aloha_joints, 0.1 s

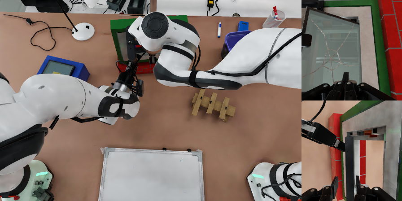R joints 51 25 -1 -97 -29 138 -26, 521 3 247, 46 4 -89, 88 11 46, 38. L joints -75 35 23 -126 143 113 -87, 535 67 172, 93 -36 1, 2 0 -100, 0. Camera 0 2 927, 38 0 -93, 1 -100 1
[-1.306, 0.615, 0.405, -2.199, 2.491, 1.964, -1.522, 0.01, 0.894, 0.437, -0.015, -1.701, -0.511, 2.400, -0.461, 0.42]

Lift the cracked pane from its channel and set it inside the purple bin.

[-1.306, 0.612, 0.405, -2.200, 2.492, 1.965, -1.521, 0.00, 0.885, 0.446, -0.015, -1.697, -0.509, 2.428, -0.461, 0.43]
